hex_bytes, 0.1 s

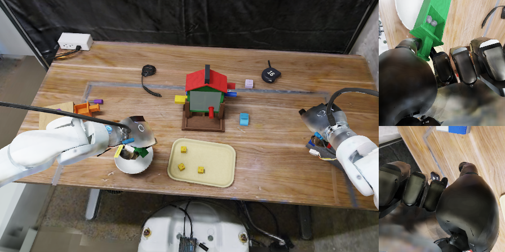R 360 661 386, 23 93 27, 11 26 -96, 35, tips 3 -135 244, 3 -180 244, 13 -139 144, 30 -147 140, 45 -146 122. L -149 723 346, -21 97 11, 61 4 79, 14, tips -36 147 235, -38 170 235, -17 145 149, 0 151 138, 18 158 128. Camera 900, 0 86 52, 100 0 0

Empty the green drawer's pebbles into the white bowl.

8008008008008008009F080080080080080080080080080080080080080080080080D80F7D380474C7A0FE8800800800800800800800800800800800800800800800
